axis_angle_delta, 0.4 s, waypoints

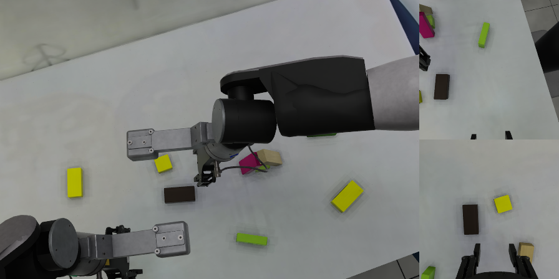R 369 -16 68, 7 22 -97, 95 -32 0, 43. L 253 141 100, -7 -28 -96, -98 22 0, 44. Camera 164 38 980, 25 -9 -96, -34 -94 0

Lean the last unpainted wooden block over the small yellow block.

right position: 4.6 -6.3 0.9; rotation: -0.89 0.30 -0.33 13.8; gripper: 4.3
left position: 0.0 0.0 0.0; rotation: -0.98 0.14 -0.14 0.1; gripper: 4.5
